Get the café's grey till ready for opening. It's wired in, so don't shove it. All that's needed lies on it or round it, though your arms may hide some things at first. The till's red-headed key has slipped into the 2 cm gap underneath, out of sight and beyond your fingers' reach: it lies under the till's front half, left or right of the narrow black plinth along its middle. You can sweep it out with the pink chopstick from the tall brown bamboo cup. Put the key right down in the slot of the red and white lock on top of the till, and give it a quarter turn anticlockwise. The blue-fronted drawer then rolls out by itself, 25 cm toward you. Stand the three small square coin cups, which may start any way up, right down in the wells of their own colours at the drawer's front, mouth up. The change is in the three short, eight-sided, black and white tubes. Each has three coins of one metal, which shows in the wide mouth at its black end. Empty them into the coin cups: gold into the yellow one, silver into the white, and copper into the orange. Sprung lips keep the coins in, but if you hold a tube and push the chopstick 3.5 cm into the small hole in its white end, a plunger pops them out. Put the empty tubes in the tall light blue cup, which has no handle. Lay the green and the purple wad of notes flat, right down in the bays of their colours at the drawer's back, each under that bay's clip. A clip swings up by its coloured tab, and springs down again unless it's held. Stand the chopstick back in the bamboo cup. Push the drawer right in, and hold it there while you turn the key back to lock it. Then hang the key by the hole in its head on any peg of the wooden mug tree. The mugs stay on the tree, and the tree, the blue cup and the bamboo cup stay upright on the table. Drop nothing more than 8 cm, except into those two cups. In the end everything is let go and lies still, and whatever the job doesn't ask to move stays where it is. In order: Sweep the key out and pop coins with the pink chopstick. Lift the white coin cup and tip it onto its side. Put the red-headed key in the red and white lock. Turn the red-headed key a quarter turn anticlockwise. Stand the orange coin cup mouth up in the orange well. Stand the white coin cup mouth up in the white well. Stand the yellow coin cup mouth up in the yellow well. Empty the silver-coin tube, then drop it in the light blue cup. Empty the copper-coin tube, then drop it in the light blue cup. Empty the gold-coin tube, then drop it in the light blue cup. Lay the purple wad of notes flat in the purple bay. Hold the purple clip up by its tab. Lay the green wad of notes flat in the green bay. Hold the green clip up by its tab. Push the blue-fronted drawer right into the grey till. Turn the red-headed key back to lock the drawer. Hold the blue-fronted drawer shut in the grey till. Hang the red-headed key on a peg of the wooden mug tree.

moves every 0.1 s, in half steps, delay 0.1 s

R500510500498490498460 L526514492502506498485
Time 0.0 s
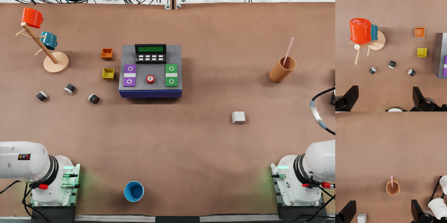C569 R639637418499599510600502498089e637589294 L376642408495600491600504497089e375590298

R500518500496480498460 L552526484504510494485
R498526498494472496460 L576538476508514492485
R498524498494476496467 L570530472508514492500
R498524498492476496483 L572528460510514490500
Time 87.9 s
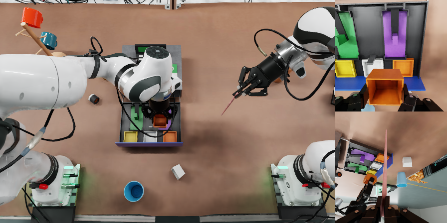C569 R559682334432563462550502413007e628591253 L491723321499596473600500498056e406594287

L548548460504496500490
L544556468504496500490e542522506
L542556476504496498490e542522508
L542554482504494498490
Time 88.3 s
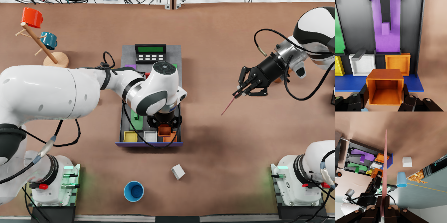C569 R559682334432563462550502413007e628591253 L496731314499596473600501497056e412596286

L536544490504494498490
L530538498502494498490
L528532502502494496490
L528526506502494496490
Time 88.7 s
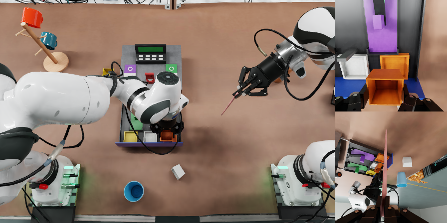C569 R559682334432563462550502413007e628591253 L497738311498597474600501498056e416599286

L526524508
L526520506
L526520506
L526518506
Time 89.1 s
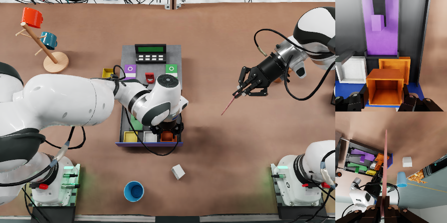C569 R559682334432563462550502413007e628591253 L497742311498597474600502500056e418600287

L526520506
L526514506
L526508506
L528504506
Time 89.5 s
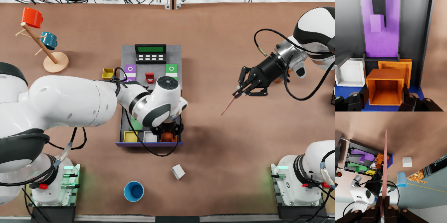C569 R559682334432563462550502413007e628591253 L497745311498597475600502501056e420601287

L528500506
L522500504
L514502504
L506502502
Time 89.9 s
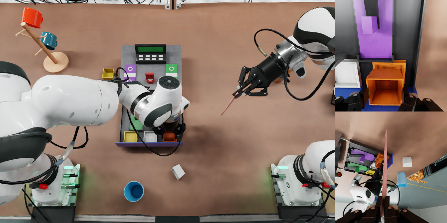C569 R559682334432563462550502413007e628591253 L500745312500597475600500501056e421602288

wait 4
L500500500
L502504500500502500490
hold
hold
